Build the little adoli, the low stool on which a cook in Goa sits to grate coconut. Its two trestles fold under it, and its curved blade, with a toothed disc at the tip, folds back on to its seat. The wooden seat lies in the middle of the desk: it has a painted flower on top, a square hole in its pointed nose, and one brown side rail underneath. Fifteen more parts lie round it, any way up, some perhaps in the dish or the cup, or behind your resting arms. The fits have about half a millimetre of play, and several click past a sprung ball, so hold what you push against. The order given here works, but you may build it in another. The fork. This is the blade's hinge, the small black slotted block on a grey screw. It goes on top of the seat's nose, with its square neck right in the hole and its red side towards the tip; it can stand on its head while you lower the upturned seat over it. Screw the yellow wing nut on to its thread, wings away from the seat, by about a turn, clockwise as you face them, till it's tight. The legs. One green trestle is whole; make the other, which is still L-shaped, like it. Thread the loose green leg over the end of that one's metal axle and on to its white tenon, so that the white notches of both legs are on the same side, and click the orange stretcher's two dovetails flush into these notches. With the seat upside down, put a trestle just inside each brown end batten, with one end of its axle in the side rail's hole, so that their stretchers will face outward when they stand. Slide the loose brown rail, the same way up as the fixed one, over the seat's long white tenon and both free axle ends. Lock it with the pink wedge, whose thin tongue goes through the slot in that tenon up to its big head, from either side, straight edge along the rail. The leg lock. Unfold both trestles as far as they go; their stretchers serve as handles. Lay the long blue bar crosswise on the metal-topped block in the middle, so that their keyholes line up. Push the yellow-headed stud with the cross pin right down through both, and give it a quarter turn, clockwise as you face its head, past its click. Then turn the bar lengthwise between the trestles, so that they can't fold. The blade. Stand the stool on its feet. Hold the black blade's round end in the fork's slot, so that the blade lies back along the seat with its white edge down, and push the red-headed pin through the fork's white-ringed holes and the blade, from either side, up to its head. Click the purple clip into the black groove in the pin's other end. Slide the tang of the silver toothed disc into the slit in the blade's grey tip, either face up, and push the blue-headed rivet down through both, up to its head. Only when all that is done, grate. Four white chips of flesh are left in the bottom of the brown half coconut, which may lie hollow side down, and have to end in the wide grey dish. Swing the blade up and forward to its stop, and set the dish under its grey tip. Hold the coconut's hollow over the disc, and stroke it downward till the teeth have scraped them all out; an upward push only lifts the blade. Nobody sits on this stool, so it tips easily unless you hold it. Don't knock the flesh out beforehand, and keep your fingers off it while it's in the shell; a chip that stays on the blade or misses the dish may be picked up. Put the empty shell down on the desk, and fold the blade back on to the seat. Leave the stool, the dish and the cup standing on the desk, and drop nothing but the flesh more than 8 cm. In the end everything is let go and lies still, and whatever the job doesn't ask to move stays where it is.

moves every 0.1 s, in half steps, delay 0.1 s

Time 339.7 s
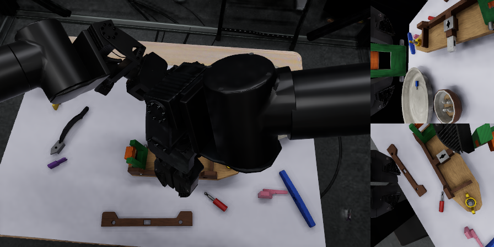C566 R497644280496596474582488443005e579560277 L510647321575561475525508596055e407582276

L508498494506512496490
L508498494506510496490
L508498496504510496490
L508496496504510498490
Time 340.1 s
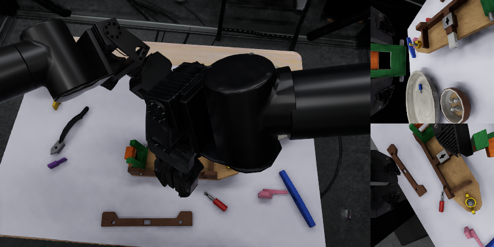C566 R497644280496596474582488443005e579560277 L511646320574560471533504594055e408582277

L506496498504506498490
L506494498504506498490
L506494498506508496490
L508494496506510496490
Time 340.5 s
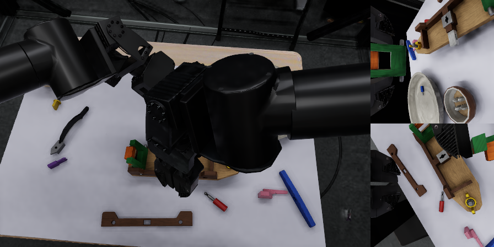C566 R497644280496596474582488443005e579560277 L513646319573561469539500592055e410583278

L508496496504510496490
L508496496506510496490
L508496496506510496490
L506496496504510498490
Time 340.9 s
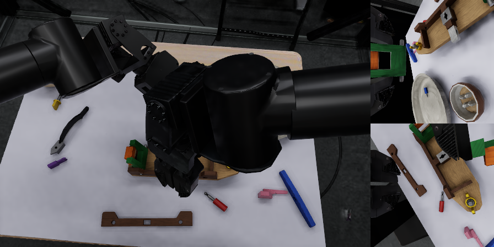C566 R497644280496596474582488443005e579560277 L514645318572561466545496589055e411583279

L506496498502506498490
L504496500
hold
hold
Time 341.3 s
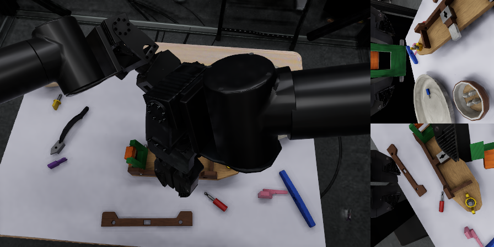C566 R497644280496596474582488443005e580560277 L514645318571560464548495587055e412584279

R504486504496516500500
R506474508492532500500
R503466514492538500500
R503466514492538500500
R503468516494538500500
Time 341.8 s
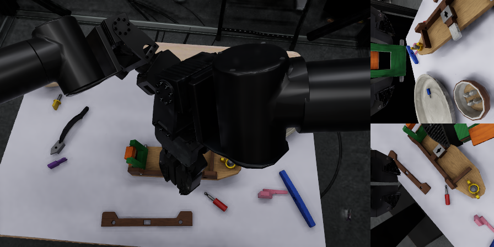C566 R499640281491595469567483428005e582559276 L514645318571560464548495587055e412584279

R505468516492540500500
R503470514492538500540
R503472516492538500540
R503474514492538500540
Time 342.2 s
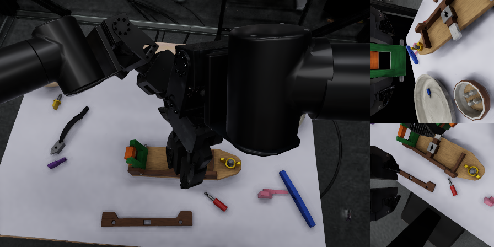C566 R500634283483593467544477413022e584558275 L514645318571560464548494587055e412584279

R505476516492538500540
R505480514490538498533
R503482514490538498523
R503484514490538499511
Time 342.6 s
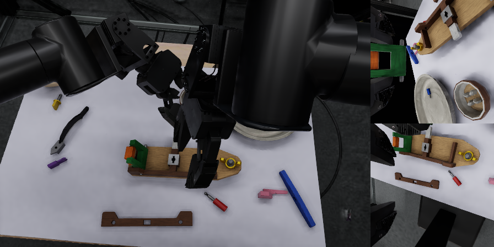C566 R501630285475591466518470406068e586558275 L514645318571560464548494587055e412584279

R503486514488538499500
R505488514486538497500e498494498
R503490514486536497500e498484496
R507494520488538495500
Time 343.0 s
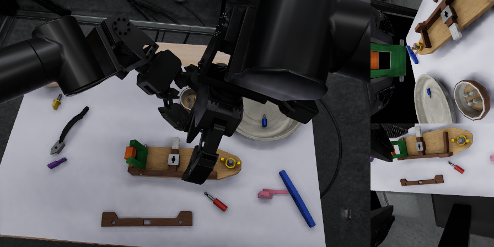C566 R502627287467588465493461408076e586559275 L514645318571560464548494587055e412584279

R507496518486538495500
R507498518486538497500
R507500518486538497500e507470488
R509502518486538495500e507456482
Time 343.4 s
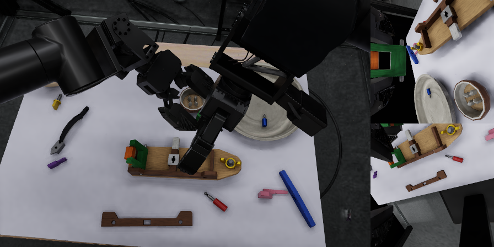C566 R502626289458584465466450420076e587558274 L514645318571560464548494587055e412584279

R515502525488538493500
R515504523488538493500
R513504521488538495500
R513502519486536495500
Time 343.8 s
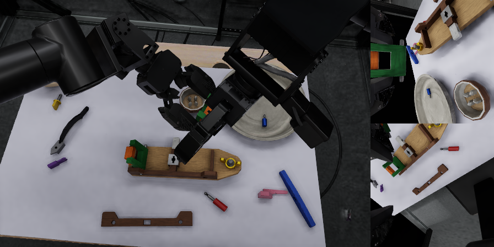C566 R503626292453582469447445435076e588552271 L514645318571560464548494587055e412584279

R515504519484536495500
R513504519482536497500
R513504519482536497500
R513504519484536495500
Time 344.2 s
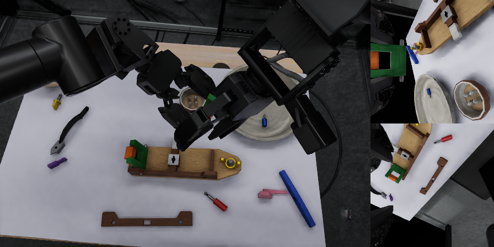C566 R505626295445579471431438462076e591548268 L514645318571560464548494587055e412584279

R513504517484536495500
R512506509490520498500
R510506502498506498500
hold
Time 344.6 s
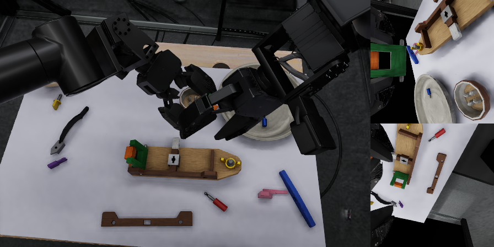C566 R506626297442578475425437478076e593546267 L514645318571560464548494587055e412584279

hold
hold
hold
R502498508492514500500
R503498512484530499500
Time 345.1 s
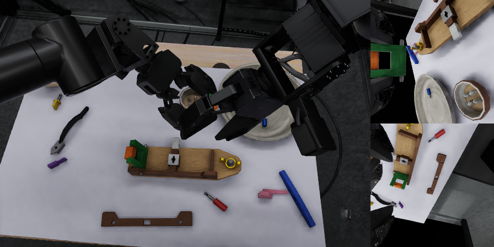C566 R506626297442577475425437480076e593545266 L514645318571560464548494587055e412584279

R511504515482534497500
R513504511482534497500
R511504511482534499500
R511504511482534499500
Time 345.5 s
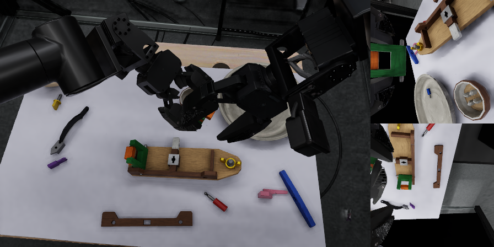C566 R507626300436574480423436507076e595543263 L514645318571560464548494587055e412584279

R512504509480534499500
R510504508480534501500e527500481
R510504508480534501500e531504482
R508502508480532503500
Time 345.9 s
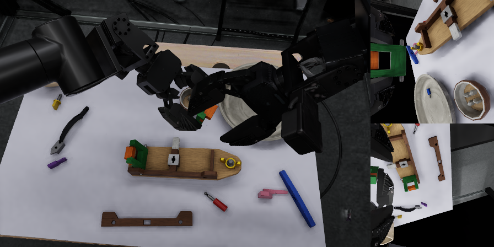C566 R509626302431572487429439535076e599541259 L514645318571560464548494587055e412584279

R508502506482532503500
R510504508482534503500
R508502506480532503500
R508502508480532505500
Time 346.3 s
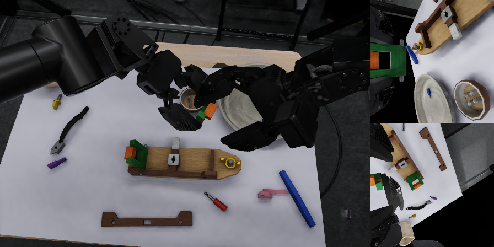C566 R510626305426568495445445563076e604540255 L514645318571560464548494587055e412584279

R510504508480532503500
R508506508480534503500
R508506508482534503500e521500481
R508506508482532503500e521504481
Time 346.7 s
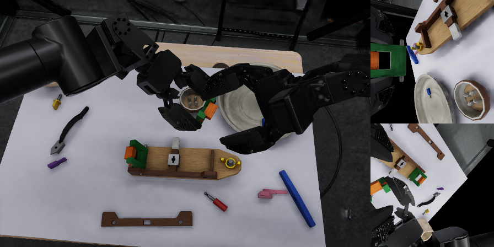C566 R512627308425566504465454582076e607539252 L514645318571560464548494587055e412584279

R504504508482532507500
R503504510484534507500
R508508508484534507500
R508508506484532507500
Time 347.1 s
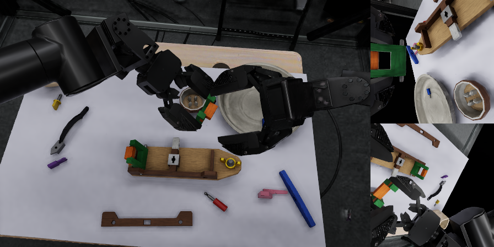C566 R513627310424563514486463592076e610539249 L514645318571560464548494587055e412584279

R508508508484534507500
R507508510484534509500
R506508508484532509500e517512489
R508510508484534507500
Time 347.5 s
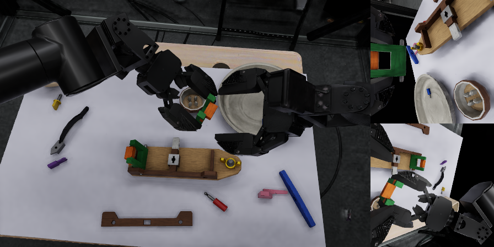C566 R515629312425561526512474596076e612539247 L514645318571560464548494587055e412584279

R500504502490518503500
R500502502492518504500
R503502510488530507500
R506506508484532509500
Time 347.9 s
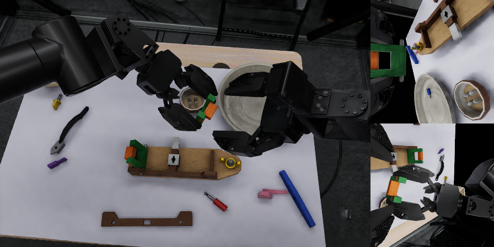C566 R516630314428560534532484594076e613540245 L514645318571560464548494587055e412584279

R506506508484532509500
R502504506492520504500
hold
Re506508500
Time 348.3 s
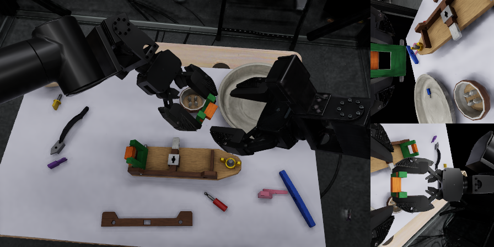C566 R517631316432560542548494587076e614540245 L514645318571560464548494587055e412584279

Re508510498
hold
hold
hold
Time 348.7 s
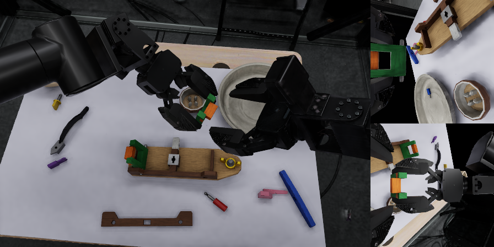C566 R516631316432560542548494587076e614542246 L514645318571560464548494587055e412584279

hold
R492508510
R485514515
R485514513
R487512511
R488510509
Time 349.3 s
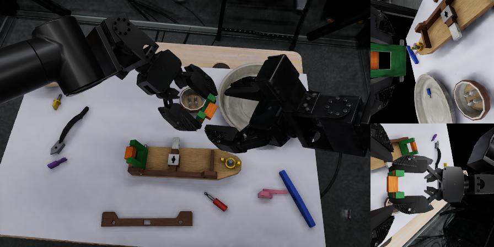C566 R514633318432560542548493587076e612542249 L514645318571560464548494587055e412584279

R488510507
R490508507
R490508507
R490508507
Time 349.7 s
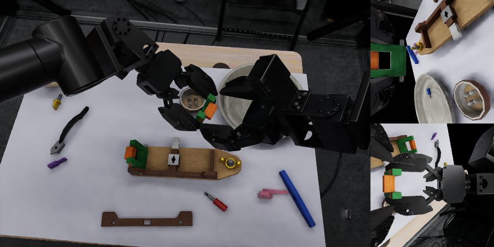C566 R512635319432560542548493587076e610543252 L514645318571560464548494587055e412584279

R490508505
R494504504
hold
hold
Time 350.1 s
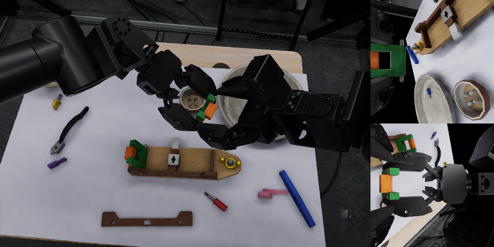C566 R511637320432560542548493587076e609544254 L514645318571560464548494587055e412584279

hold
hold
R500500500500500500460
R500500500500500500460
R500500500500500500460
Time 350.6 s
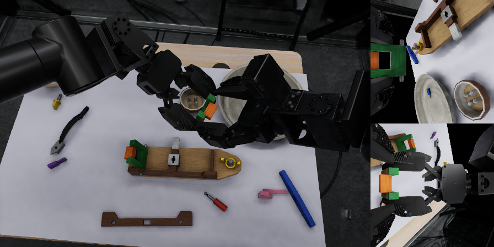C566 R511637320432560542548493587065e609544254 L514645318571560464548494587055e412584279

R500500500500500500460
R500500500500500500460
R500500500500500500460
R500500500500500500460
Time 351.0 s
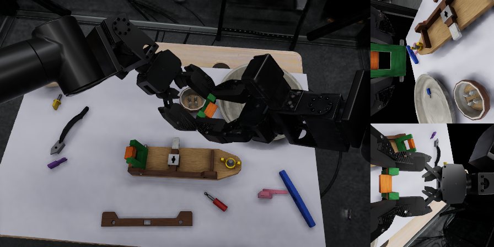C566 R511637320432560542548493587055e609544254 L514645318571560464548494587055e412584279

hold
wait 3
L500500500500500500516
L500500500500500500516
L500500500500500500514
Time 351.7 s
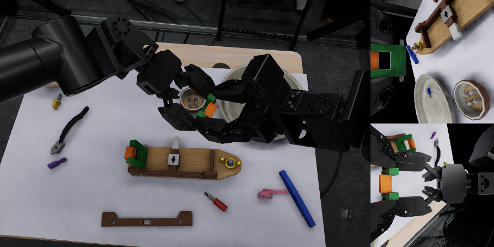C566 R511637320432560542548493587055e609544254 L514645318571560464548494587059e412584279

L500502500500500500507
hold
hold
hold
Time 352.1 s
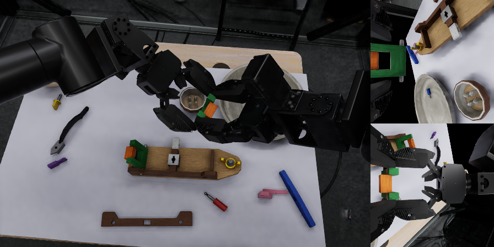C566 R511637320432560542548493587055e609544254 L514645318571560464548495587070e412584279

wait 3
L480484509
L461466520
L450454532
L452454530
L471472519
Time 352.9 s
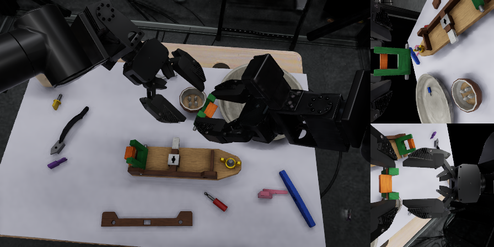C566 R511637320432560542548493587055e609544254 L506638322571560464549495587070e410582278

L492488508
hold
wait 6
R502508490498492500490 L496508494504504504500
R503516482496486498490 L495516488508510506500
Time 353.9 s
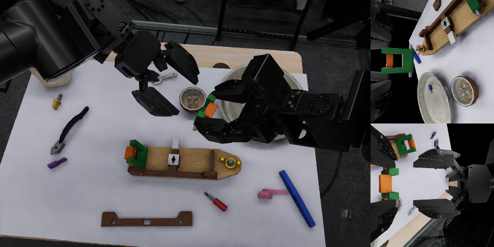C566 R510637319431561540546494589055e609544254 L505637323571561464549494587070e409581277

R507522480496484498490 L493522482510512506500
R507522480496484498490 L495524480510514508500
R507518486498488498490 L495518486508510506500
R505516486498488498490 L497516486508510506500
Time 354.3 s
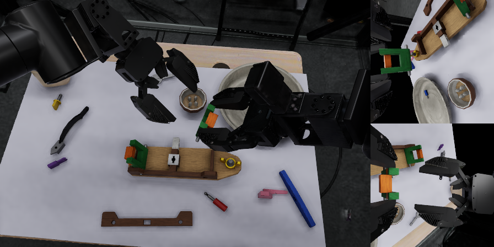C566 R511641315428563531536495593055e609545254 L503640320565567463556491582070e409580277

R505518480496484498490 L495520482510512506500
R505522480496484498490 L495522482510514506500
R505522482496484498490 L493522482510514508500
R505516484498488498490 L495518486506510506500
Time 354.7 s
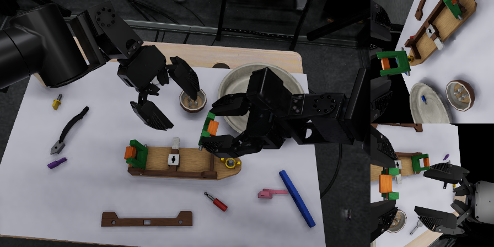C566 R512644312426564522526497597055e609546255 L502644317559572463562488577070e409580277

R505516486498488498490e506514504 L499516484506510506500
R505520482496484498490 L495522482510512506500
R505524482496486498490 L495522478510514506500
R503522482498486498490 L493522480510514508500
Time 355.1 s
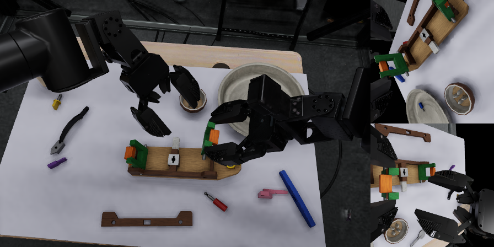C566 R513648308426566513516499599055e609549257 L501647314553576463569487572070e409579278

R503518484498488498490 L495518488508510506500
R504516494498494500490 L497518486508512506460
R502518498 L495522482510514508460
R502524496 L495524476510516508460
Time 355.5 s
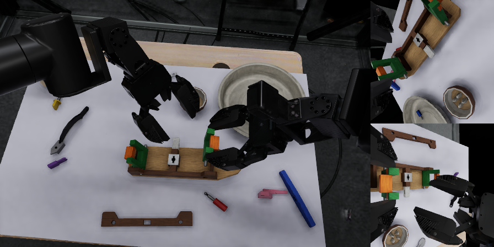C566 R513652306425566507509500600055e608551259 L500651311545582464576486564046e409578278

R500522496500498498490 L495524478510514508460
R502522498 L495524480510514508473
R500520500 L495522480510514508485
R500522500 L495522482510514506500
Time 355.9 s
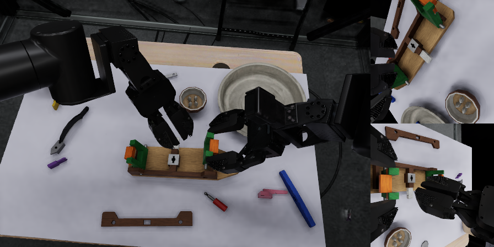C566 R513656305426567506509500600055e607553260 L499655307537587466582486555006e410577278

R500520500 L495520482510512506500
R502516500 L495516486506510506500
R502508500e506512500 L495516488504508504500
Re506508498 L497518490504506504500
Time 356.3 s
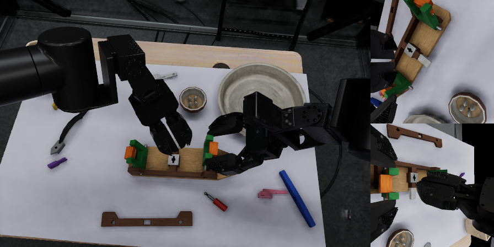C566 R513659305426567506508500600055e607555261 L498658305532589469586486550005e410577278

L497516490504506504500
L496516492504506504500
L498514492504506504500
L498514492504506504500
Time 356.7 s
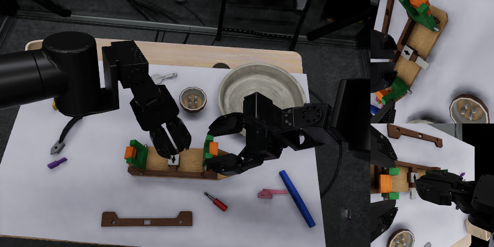C566 R513659305426567506508500600055e608556261 L497661303529591470588487546005e410577278

L498512494504504502500
L498510494
L498508496
L498510500
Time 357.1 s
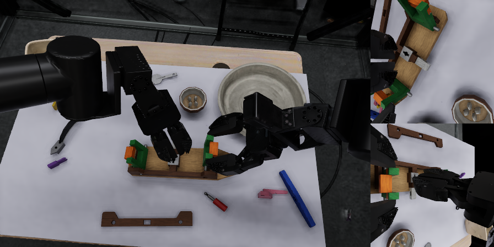C566 R513659305426567506508500600055e608556261 L497662302528592471589487544005e410577278

L498512500
L498514498e508492504
L498512496e510490504
L496510498
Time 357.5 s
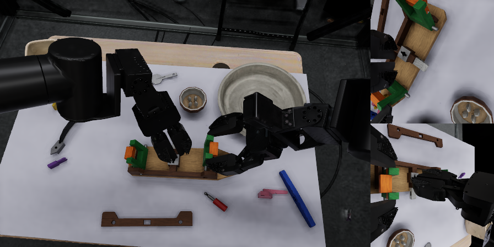C566 R513659305426567506508500600055e608556261 L497664302528592471589487544005e411576278

L498510500
L500512498
L500512498
L498512496
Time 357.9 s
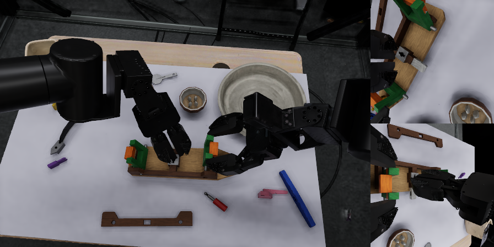C566 R513659305426567506508500600055e608556261 L497665303528592472589487544005e411576279

L498510498
L500508498
L500506498e508494504
L500504498
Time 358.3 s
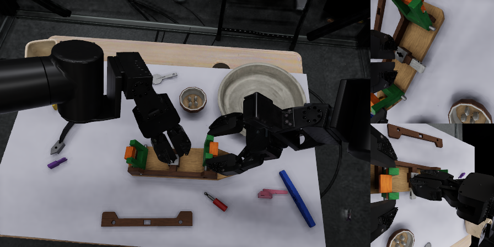C566 R513659305426567506508500600055e608556261 L497667302528592471589487544005e411576279

hold
hold
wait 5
L500504498500502502500
L498506498
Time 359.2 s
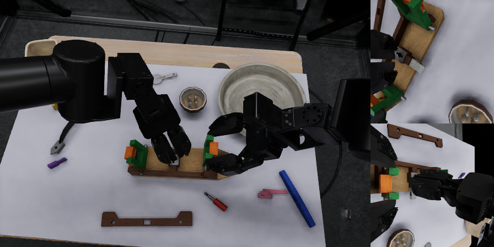C566 R513659305426567506508500600055e608556261 L497667302527592471589487544005e412576279

L498508498
L498510500
L500510498
L500510498
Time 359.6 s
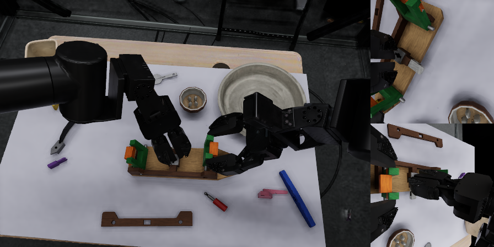C566 R513659305426567506508500600055e608556261 L497668302526592471589488543005e413576280

L498510498500502502500
L498508498e510492504
L500506498e508490504
L498508500
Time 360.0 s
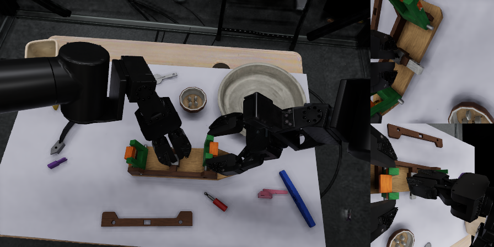C566 R513659305426567506508500600055e608556261 L497669302526592471590488542005e414576280

L498512500
L498514498
L498512498
L498512498
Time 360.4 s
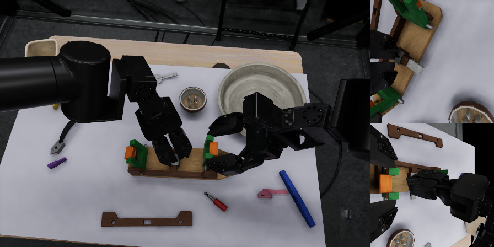C566 R513659305426567506508500600055e608556261 L497669302526592471590488542005e414575280

L496512498
L496512498
L496512498
L496512498
L496512498
L496512498
R498500496 L496512498
R498500492500496500490 L496512498
R500500494 L496512498
L496512498
L496512498
L496512498
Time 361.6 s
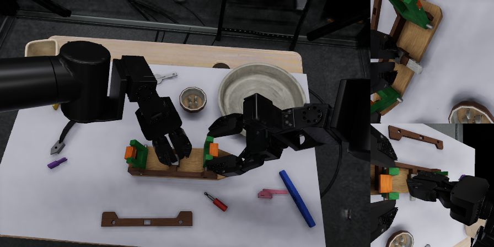C566 R513659304426567505507500600055e608556261 L497669302526592471590488542005e414575280

L496512498
L496512498
L496512498
L496512498
R498500498 L496512498
R498500496 L496512498
R498500494 L496512498
R500500496 L496512498
R500500496 L496512498
R500500494 L496512498
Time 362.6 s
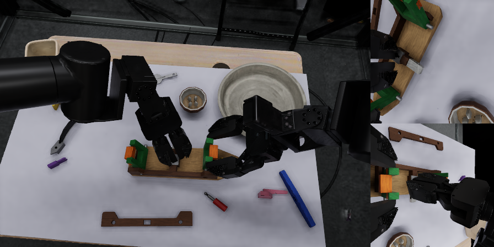C566 R513659303426567505507500600055e608556261 L497669302526592471590488542005e414575280

R498498492 L496512498
R498498492 L496512498
R500498496 L496512498
L496512498
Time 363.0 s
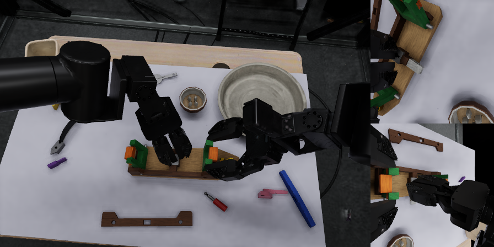C566 R513659302426567505507500600055e608556261 L497669302526592471590488542005e414575280

L496512498
L496512498
L496512498
L496512498
L496512498
L496512498
L496512498
L494512498
L494512498
R500500494 L494512498
R499500488 L494512498
R499500490 L494512498
R498500494 L494512498
